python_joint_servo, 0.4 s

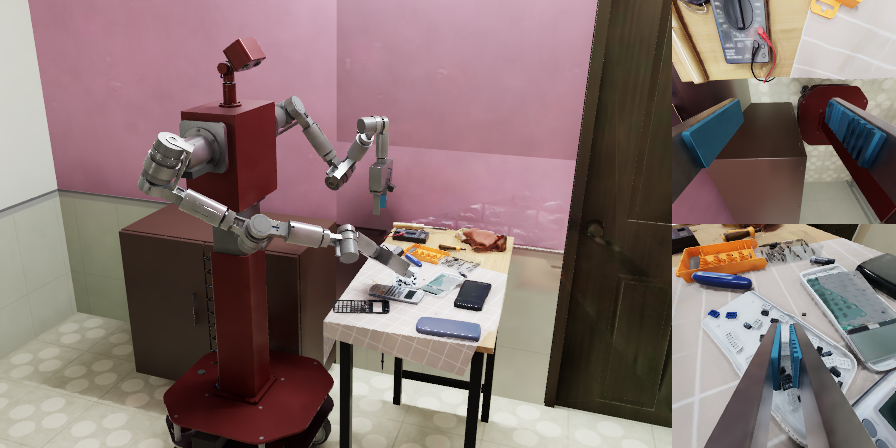R joints 149 -109 28 18 -101 27 -42, 545 78 29, 45 64 -62, 82 -57 -1, 7. L joints -122 -77 112 -116 -35 137 -39, 366 379 127, 0 -2 -100, -1 -100 2, 74. Camera 956 -1674 842, -32 88 -34, 94 35 0
right.servo_j([2.609, -1.902, 0.483, 0.312, -1.754, 0.476, -0.733])
right.gripper.move(0.007)
left.servo_j([-2.124, -1.347, 1.955, -2.020, -0.604, 2.385, -0.686])
left.gripper.move(0.074)

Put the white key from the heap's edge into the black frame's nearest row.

right.servo_j([2.671, -1.634, 0.470, 0.666, -1.695, 0.801, -0.754])
right.gripper.move(0.000)
